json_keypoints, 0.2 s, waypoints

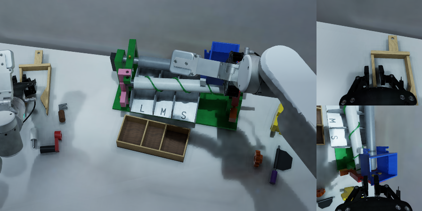R 650 -74 232, 54 20 -82, 84 -1 55, 11. L 685 438 29, 82 27 -50, 31 -95 0, 18. Camera 103 -15 1043, 48 8 -87, 15 -99 0
{"right": {"points": [585.8, -98.3, 330.2, 637.0, -73.8, 223.3, 663.2, -74.0, 240.4]}, "left": {"points": [586.3, 405.9, 89.2, 691.1, 420.1, 29.5, 679.2, 456.5, 29.4]}}

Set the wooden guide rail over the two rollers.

{"right": {"points": [585.8, -98.7, 330.1, 637.3, -73.9, 223.5, 662.8, -74.2, 240.1]}, "left": {"points": [587.5, 406.6, 90.9, 692.3, 421.2, 31.4, 680.6, 456.9, 31.3]}}
